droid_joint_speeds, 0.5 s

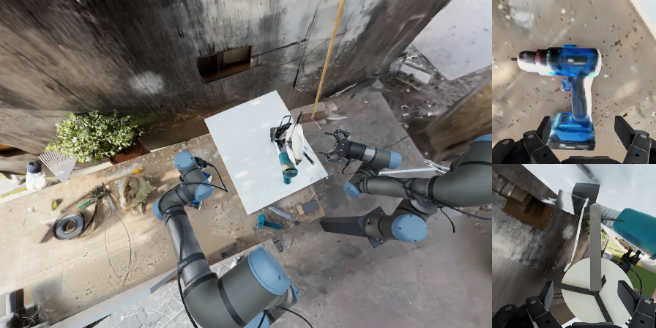R joints -71 -109 -141 64 114 151, 505 -235 280, 72 69 -13, -66 61 -44, 88. L joints -81 -117 -90 -67 99 53, 625 395 106, -10 12 -99, -70 -71 -1, 88. Camera 349 237 1093, 26 -13 -96, -45 -89 -1

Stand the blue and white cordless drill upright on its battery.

[-0.02, 0.02, 0.00, -0.02, 0.02, 0.00, 0.00, -0.01, -0.03, 0.01, -0.01, 0.02, 0.03, 0.00]
